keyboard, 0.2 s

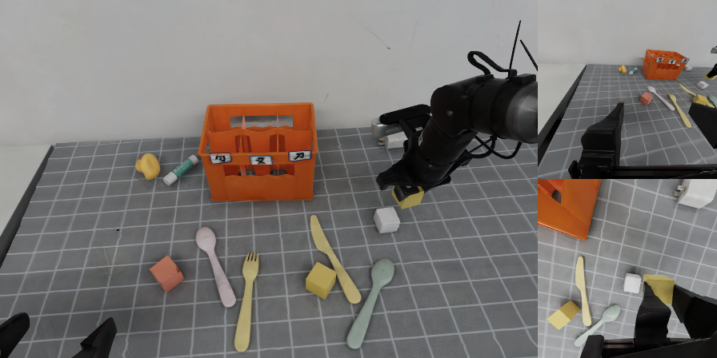R 210 496 412, -5 97 22, 96 -2 28, 28. L -243 414 160, 15 35 92, 99 -10 -12, 100. Camera 568, -3 74 67, 100 4 0

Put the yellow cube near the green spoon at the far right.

R> d32 f10 w36 e5 x7
